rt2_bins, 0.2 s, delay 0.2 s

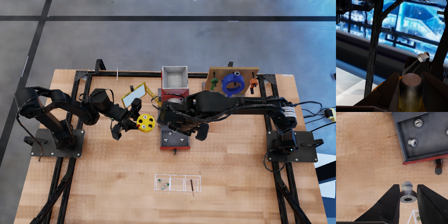R 7 -3 210, 12 32 -94, -24 -91 -34, 12. L 26 118 181, -43 -90 0, 89 -43 -17, 16. Camera -308 19 1022, 43 1 -91, 2 -100 0

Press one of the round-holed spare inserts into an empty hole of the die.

0 129 146 142 146 170 104 255 128 128 128 128 128 128 255
